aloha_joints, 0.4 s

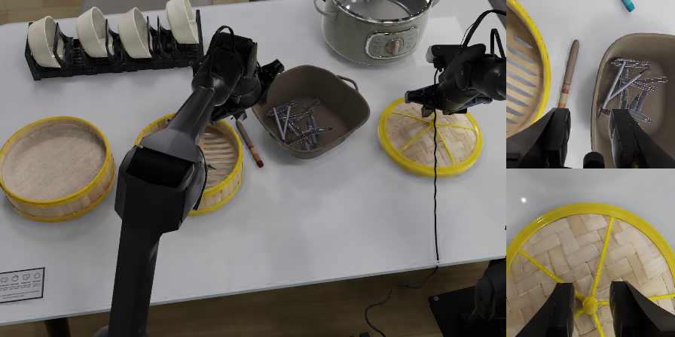R joints -11 106 -70 0 27 5, 431 -354 74, 44 -6 -90, -15 -99 -1, 24. L joints -33 128 -118 3 65 -63, 448 25 140, 33 -18 -93, 40 -86 31, 28. Camera -298 165 966, 59 -12 -80, -18 -98 1
[-0.569, 2.239, -2.068, 0.044, 1.138, -1.092, 0.31, -0.190, 1.858, -1.223, 0.000, 0.470, 0.083, 0.26]

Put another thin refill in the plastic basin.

[-0.482, 2.138, -1.891, 0.042, 1.183, -1.142, 0.32, -0.190, 1.858, -1.223, 0.000, 0.470, 0.083, 0.27]
